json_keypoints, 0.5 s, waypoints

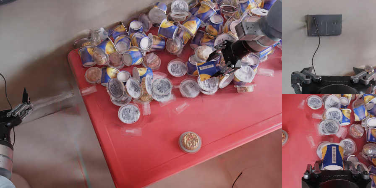R 487 -375 131, 22 37 -90, 97 -15 18, 55. L 549 224 243, 96 -11 -24, -12 -99 -3, 104. Camera 102 -2 887, 44 -15 -89, -33 -94 0
{"right": {"points": [459.6, -419.2, 239.6, 450.3, -369.5, 124.5, 522.8, -380.7, 138.0]}, "left": {"points": [433.1, 237.7, 271.0, 541.3, 162.7, 241.0, 556.6, 285.3, 244.3]}}

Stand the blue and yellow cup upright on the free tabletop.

{"right": {"points": [343.7, -529.8, 158.6, 348.8, -432.2, 82.7, 405.6, -453.3, 83.5]}}
